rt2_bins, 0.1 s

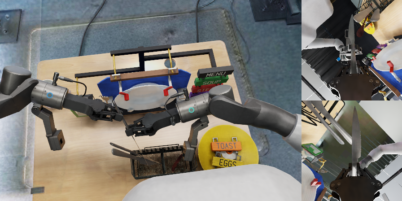R 266 77 262, -14 97 -19, -68 5 73, 13. L 302 99 293, -31 -90 -31, 66 3 -75, 16. Camera 96 43 912, 36 -5 -93, -13 -99 0

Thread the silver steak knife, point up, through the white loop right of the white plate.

0 128 128 128 128 128 128 255 128 128 129 128 128 127 146
